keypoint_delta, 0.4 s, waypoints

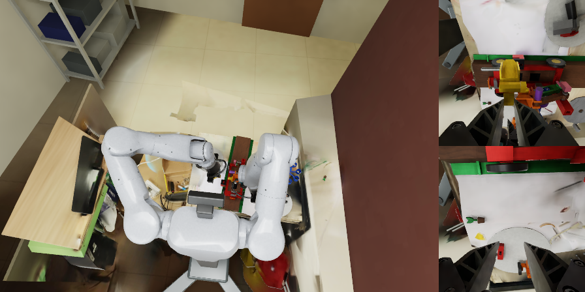R 227 1262 403, 29 96 -5, 24 -3 97, 29. L 28 1151 462, 34 94 -7, 18 0 98, 11. Camera 1355, 2 88 48, 100 -2 0

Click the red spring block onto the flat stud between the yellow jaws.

R584527453486503498495502505 L588546467497501489501501511
